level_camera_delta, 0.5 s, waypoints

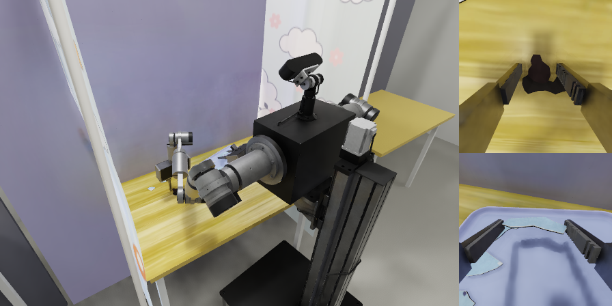R -30 888 1281, -70 47 54, 61 1 79, 72. L -273 915 1042, -9 99 12, 79 0 62, 41. Camera 940, 0 56 83, 100 0 0

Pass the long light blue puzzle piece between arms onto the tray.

R500525500500500500489 L500504501500500500499
